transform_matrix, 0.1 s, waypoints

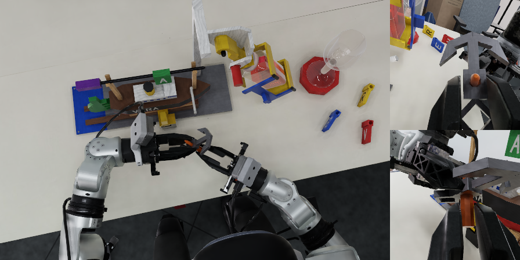R 235 4 133, 61 79 8, 78 -62 6, 9. L 250 29 147, -11 -99 -3, -92 9 39, 18. Camera 142 39 844, 19 -4 -98, -19 -98 0
right matrix: -0.097 0.785 0.612 0.235 -0.021 -0.617 0.787 0.004 0.995 0.063 0.076 0.133; gripper: 0.009
left matrix: 0.388 -0.916 -0.107 0.250 -0.072 0.086 -0.994 0.029 0.919 0.393 -0.032 0.147; gripper: 0.018

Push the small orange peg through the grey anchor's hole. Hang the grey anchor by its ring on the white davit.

right matrix: -0.100 0.786 0.610 0.233 -0.024 -0.615 0.788 0.004 0.995 0.064 0.081 0.132; gripper: 0.023
left matrix: 0.393 -0.909 -0.139 0.244 -0.074 0.119 -0.990 0.025 0.917 0.399 -0.020 0.147; gripper: 0.000
